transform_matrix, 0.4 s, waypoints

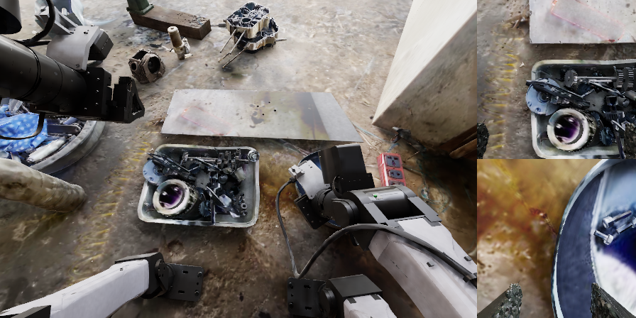R 207 -152 62, 30 8 -95, 59 -80 12, 49. L 273 247 305, 46 1 -89, 0 -100 -1, 94. Camera 58 -7 557, 46 9 -88, 10 -99 -5
right matrix: 0.753 0.586 0.299 0.207 0.592 -0.802 0.078 -0.152 0.286 0.118 -0.951 0.062; gripper: 0.049
left matrix: 0.888 -0.003 0.459 0.273 -0.010 -1.000 0.012 0.247 0.459 -0.015 -0.888 0.305; gripper: 0.094

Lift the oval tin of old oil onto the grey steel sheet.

right matrix: 0.754 0.575 0.319 0.212 0.588 -0.807 0.065 -0.152 0.295 0.138 -0.946 0.025
